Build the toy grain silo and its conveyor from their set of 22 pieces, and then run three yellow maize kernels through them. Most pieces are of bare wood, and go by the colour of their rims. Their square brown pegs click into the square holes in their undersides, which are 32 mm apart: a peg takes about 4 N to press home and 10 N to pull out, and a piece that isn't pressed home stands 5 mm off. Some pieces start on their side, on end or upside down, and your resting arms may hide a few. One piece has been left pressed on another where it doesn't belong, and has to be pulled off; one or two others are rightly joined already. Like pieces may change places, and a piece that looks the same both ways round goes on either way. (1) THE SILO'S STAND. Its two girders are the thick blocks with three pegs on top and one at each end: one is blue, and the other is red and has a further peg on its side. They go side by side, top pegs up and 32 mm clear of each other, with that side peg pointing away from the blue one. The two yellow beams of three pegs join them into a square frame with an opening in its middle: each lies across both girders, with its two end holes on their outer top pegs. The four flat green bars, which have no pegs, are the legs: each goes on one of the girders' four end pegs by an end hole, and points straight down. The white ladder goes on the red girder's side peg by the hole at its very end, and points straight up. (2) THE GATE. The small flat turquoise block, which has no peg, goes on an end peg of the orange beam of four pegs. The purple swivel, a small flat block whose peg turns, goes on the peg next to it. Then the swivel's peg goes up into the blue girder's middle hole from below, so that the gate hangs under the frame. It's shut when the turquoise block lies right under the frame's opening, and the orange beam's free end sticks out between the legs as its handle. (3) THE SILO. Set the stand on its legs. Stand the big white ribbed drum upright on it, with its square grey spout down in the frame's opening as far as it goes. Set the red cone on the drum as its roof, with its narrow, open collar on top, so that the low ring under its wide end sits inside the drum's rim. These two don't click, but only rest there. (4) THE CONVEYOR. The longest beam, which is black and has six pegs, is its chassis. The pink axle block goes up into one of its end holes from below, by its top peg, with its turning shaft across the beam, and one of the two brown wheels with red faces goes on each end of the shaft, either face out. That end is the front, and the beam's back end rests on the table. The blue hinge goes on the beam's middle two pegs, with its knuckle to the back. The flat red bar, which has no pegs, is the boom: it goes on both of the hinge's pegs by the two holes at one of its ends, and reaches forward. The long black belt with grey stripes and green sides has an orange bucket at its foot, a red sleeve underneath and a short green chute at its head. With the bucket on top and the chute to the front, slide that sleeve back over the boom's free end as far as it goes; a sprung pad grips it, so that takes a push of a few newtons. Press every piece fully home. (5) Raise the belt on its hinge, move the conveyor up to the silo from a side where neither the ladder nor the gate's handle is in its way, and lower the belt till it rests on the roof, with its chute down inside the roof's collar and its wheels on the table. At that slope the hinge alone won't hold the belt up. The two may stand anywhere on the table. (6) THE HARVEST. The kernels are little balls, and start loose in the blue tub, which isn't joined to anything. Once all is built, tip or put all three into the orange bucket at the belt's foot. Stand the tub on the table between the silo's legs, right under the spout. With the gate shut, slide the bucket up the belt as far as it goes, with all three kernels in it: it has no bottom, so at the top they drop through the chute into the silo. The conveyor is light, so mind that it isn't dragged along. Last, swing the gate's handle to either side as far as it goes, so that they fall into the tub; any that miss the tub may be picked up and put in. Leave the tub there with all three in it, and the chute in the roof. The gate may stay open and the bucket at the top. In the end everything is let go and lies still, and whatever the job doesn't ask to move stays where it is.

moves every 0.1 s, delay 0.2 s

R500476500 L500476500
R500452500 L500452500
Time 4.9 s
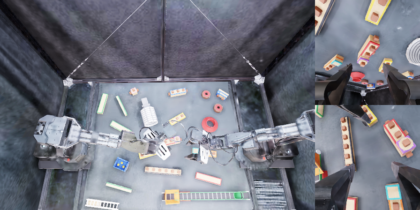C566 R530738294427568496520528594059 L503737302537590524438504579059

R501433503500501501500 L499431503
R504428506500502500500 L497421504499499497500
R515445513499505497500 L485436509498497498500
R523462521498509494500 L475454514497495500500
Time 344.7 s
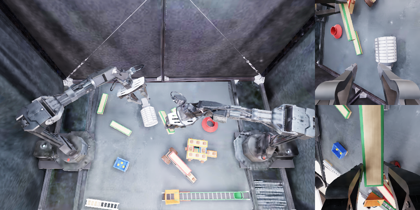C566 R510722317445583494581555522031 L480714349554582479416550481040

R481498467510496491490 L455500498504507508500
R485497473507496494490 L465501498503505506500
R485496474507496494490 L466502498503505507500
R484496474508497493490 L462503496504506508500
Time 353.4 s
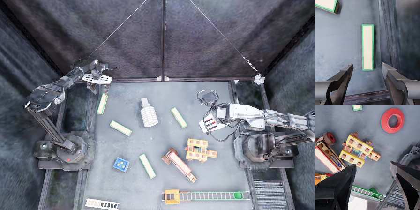C566 R556701313493599512591501541054 L415743374497596473401501516055

R536501523498503498500
R525501516498502499500
R525503516498502498500
R528505517498501498500
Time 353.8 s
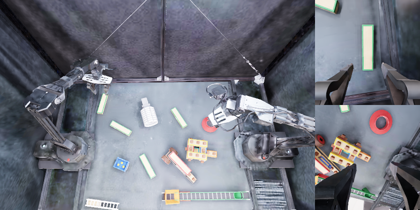C566 R566701319494599510592501539054 L415743374497596473401501516055

R535505522497503498500
R524504515498503498500
R524505515498502498500
R528507517497500498500
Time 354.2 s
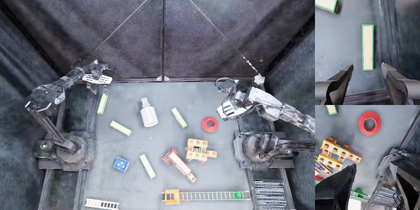C566 R574701325495600508592501539054 L415743374497596473401501516055

R535508522497503498500
R525506515497503498500
R524507514497502498500
R527508516497501498500
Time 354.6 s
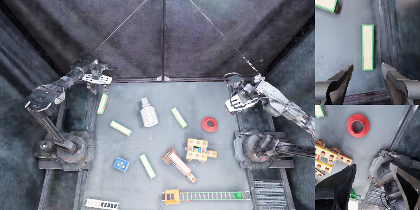C566 R585703332496600507593501537054 L415743374497596473401501516055

R532508521497503498500
R524507515497503499500
R519506512497502499500
R516506510
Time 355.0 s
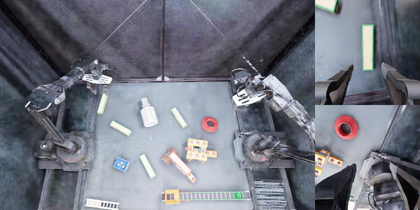C566 R594704338498600505593500536054 L415743374497596473401501516055

R516506511
R514506510497502499500
R511506508497501499500
R509506507
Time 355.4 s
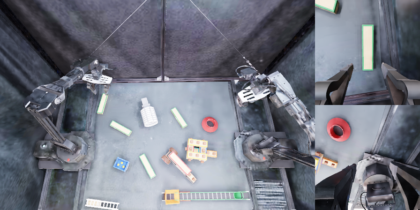C566 R600705342498600505594500535054 L415743374497596473401501516055

R507505506
R507505505
R507505505
R507505505497501499500
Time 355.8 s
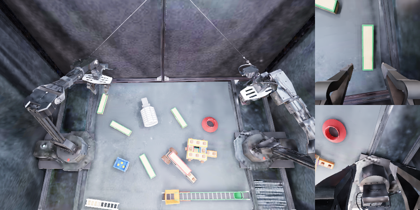C566 R603706344498600504594500535054 L415743374497596473401501516055

R504504504
R502504503
R501503502
R501503502
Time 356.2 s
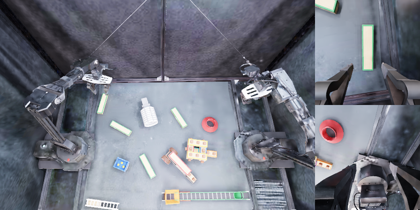C566 R605707345499600503594500534054 L415743374497596473401501516055

R500502501
R500502501
hold
hold
hold
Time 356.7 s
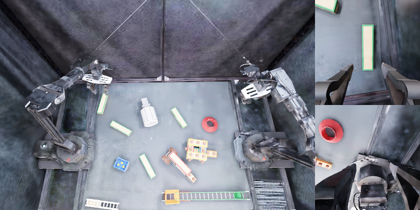C566 R605707345499600502594500534054 L415743374497596473401501516055

hold
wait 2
L499514494499500500500
L497527490
L498527491498500500500
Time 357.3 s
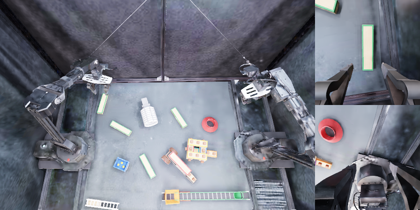C566 R605707345500600501594500534054 L415744374497596473401501516055

L498527491
L499527492
L499526493
L499519495
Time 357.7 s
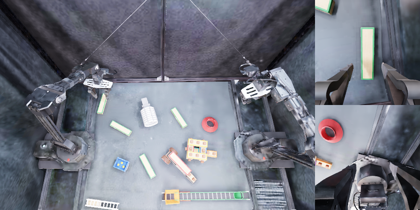C566 R605707345499600501594500534054 L415751371497596472401501515055

L500516495
L500515496
L500515496
L500514496
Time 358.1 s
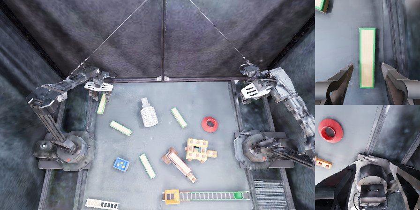C566 R605707345499600502594500534054 L414757369497596472401501515055

L500513496
L500509497
L501505500500501500500
L502502503501501500500
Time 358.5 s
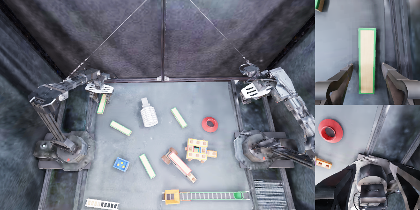C566 R605707345499600502594500534054 L414760369497596472401501515055

L502502502
L502502501
L502501502
L501501502
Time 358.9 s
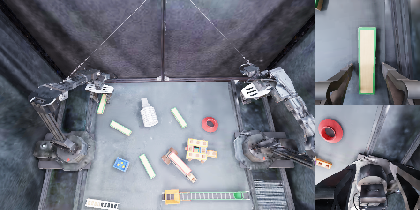C566 R605707345499600502594500534054 L414761369497596473401501515055

L502501502
L501502501
L502502501
L501501501
L501500501
L501500502
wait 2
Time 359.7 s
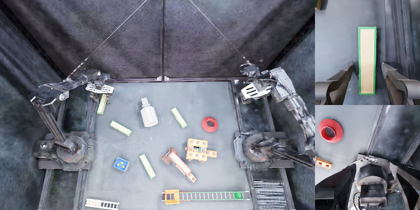C566 R605707345499600502594500534054 L414761369497596473401501515055

hold
hold
L500499499500500500460
L500500500500500500460
L500500500500500500460
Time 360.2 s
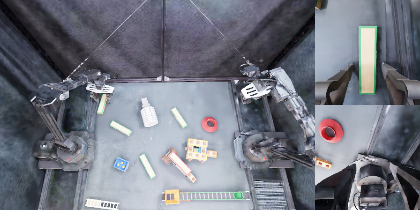C566 R605707345499600502594500534054 L414761369497596473401501515049

L500499501500500500470
L500499500500500500470
L500500500500500500470
hold
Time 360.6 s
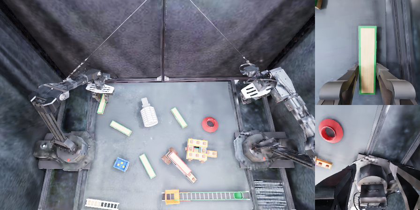C566 R605707345499600502594500534054 L414761369497596473401501516031

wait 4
L499479499
L499459499
L506441498501501499490
L512435496502503499490
L527442488502507499490
L539450481501510500490
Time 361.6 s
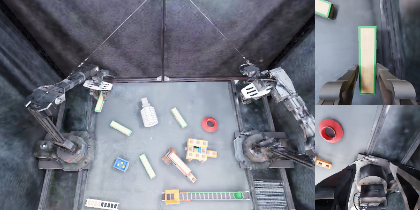C566 R605707345499600502594500534054 L415748368496596472401501517031

L542462480501511499490
L538470481501510499490
L534474484502508499490
L522481490502505499490
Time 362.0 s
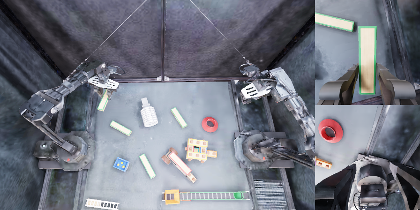C566 R605707345499600502594500534054 L427733362492596472404501529031

L524485488501506499490
L529486487501507499490
L536486483501509499490
L527491487501506499490
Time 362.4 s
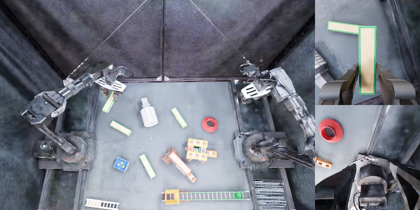C566 R605707345499600502594500534054 L436728358490596474407500537031

L527496487500506499490
L529498487500506500490
L536498483500509500490
L528499486500507499490
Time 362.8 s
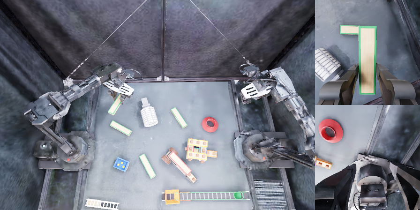C566 R605707345499600502594500534054 L447725353488596476411501546031

L527499487500507499490
L530499487500507499490
L537499484501509500490
L527498486501506500490
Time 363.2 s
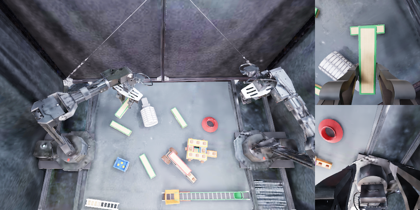C566 R605707345499600502594500534054 L457725348486596477416501555031

L528498486500506499490
L530498487500507499490
L536499484500509499490
L527499486500507500490
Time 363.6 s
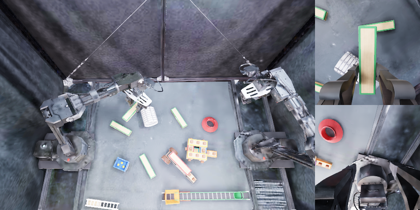C566 R605707345499600502594500534054 L467725343484596478422501563031

L527501486500506500490
L530504487500506499490
L536506484501508499490
L527503487501507499490
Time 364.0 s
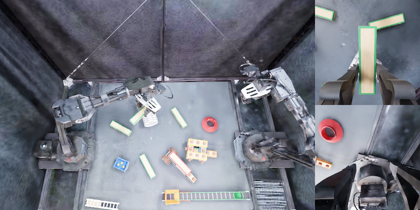C566 R605707345499600502594500534054 L478726338481596480428501570031

L525506487500507499490
L528510488500507499490
L533514486500508499490
L524509488500506499490
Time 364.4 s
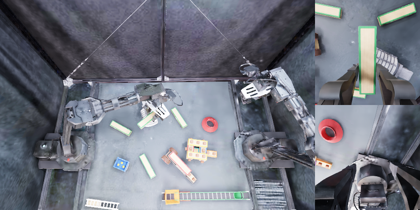C566 R605707345499600502594500534054 L487729333480596481434501576031

L523511488501506498490
L526515489501507498490
L530520487500508498490
L522513490500506499490
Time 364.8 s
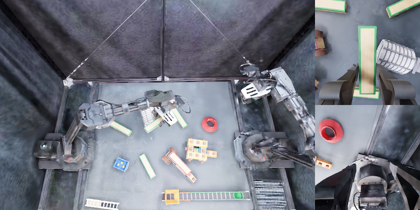C566 R605707345499600502594500534054 L495734328478596483440501580031

L516517493500505499490
L514524496500504498490
L513529498501503498490
L510520498
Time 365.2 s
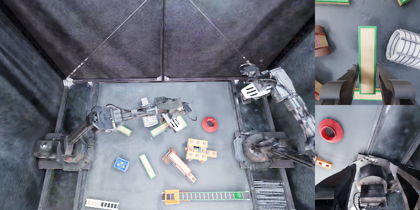C566 R605707345499600502594500534054 L504743324476596484447501585031

L507516498
L505514501
L502515502
L499514501
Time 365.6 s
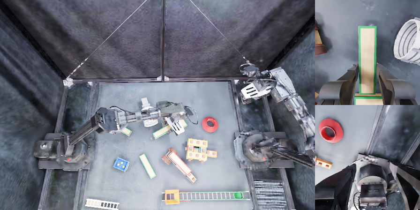C566 R605707345499600502594500534054 L506752324477596486449501586031

L499511501
L499509501
L499504501
L499504501
